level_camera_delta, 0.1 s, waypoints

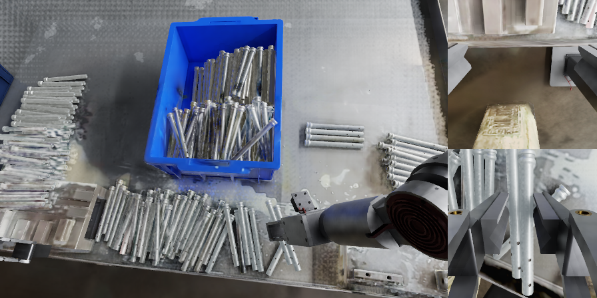R 42 590 71, -26 96 10, 95 24 22, 21. L -421 503 32, 2 100 2, 99 -1 -14, 82. Camera 650, -11 92 37, 99 12 0

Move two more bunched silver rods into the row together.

R560493542514450482479 L499499502500500500500
